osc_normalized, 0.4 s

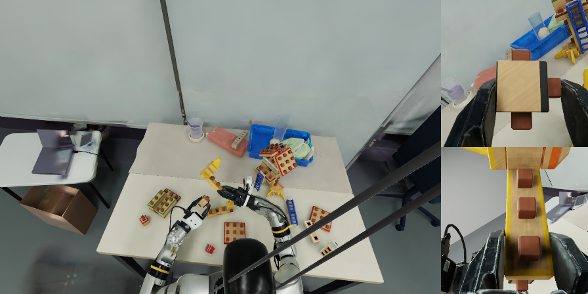R 336 61 257, 31 95 11, 85 -22 -48, 31. L 311 127 192, 82 -57 5, -47 -73 -49, 42. Camera -103 78 1016, 66 -1 -75, 2 -100 3

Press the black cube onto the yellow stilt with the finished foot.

[0.000, 0.000, -0.004, 0.000, 0.000, 0.000, 1.00, 0.012, -0.059, 0.059, 0.015, -0.098, -0.062, 1.00]
